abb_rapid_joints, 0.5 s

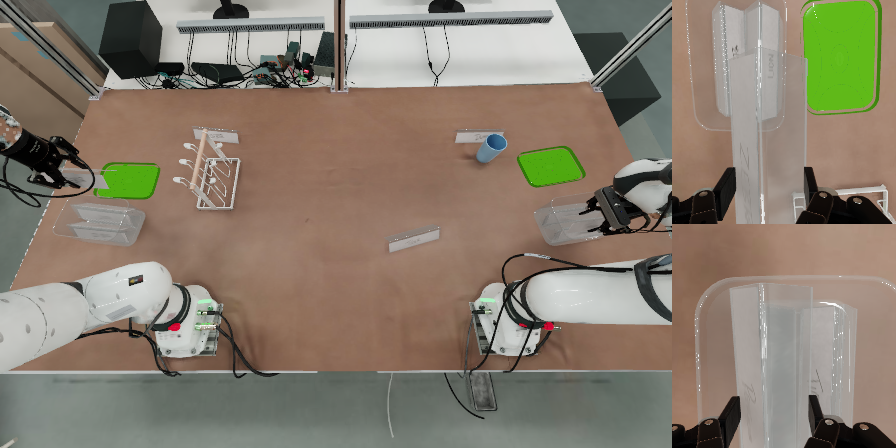R joints 3 -3 -55 -154 -1 151 -149, 265 -842 89, 1 4 -100, 99 15 2, 60. L joints 17 -20 18 -139 4 118 -51, 350 779 277, 1 -5 -100, 99 -10 1, 60. Camera -53 22 936, 35 1 -94, -1 -100 -1
T_ROB_R: MoveAbsJ [2.9,-3.3,-54.7,-153.9,-0.8,151.1,-148.9], vmax, fine, tool0;
T_ROB_R: g_MoveTo 60.2;
T_ROB_L: MoveAbsJ [17.1,-20.4,17.8,-138.6,3.7,117.7,-51.4], vmax, fine, tool0;
T_ROB_L: g_MoveTo 60.3;

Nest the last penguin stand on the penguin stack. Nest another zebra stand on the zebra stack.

T_ROB_R: MoveAbsJ [3.8,-0.5,-55.6,-152.7,-0.2,152.6,-149.3], vmax, fine, tool0;
T_ROB_R: g_MoveTo 20.9;
T_ROB_L: MoveAbsJ [20.7,-15.0,24.6,-141.0,7.0,126.4,-41.7], vmax, fine, tool0;
T_ROB_L: g_MoveTo 19.5;
